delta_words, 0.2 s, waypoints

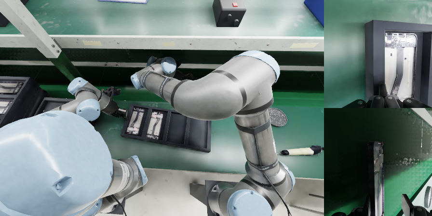R 173 726 538, 81 59 -6, 58 -81 -4, 47. L -228 712 305, 42 91 -8, 89 -42 -17, 0. Camera 762, -3 89 46, 100 3 0

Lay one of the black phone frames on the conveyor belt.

R left 8 open 22 L left 1 tipaway 0 open 1
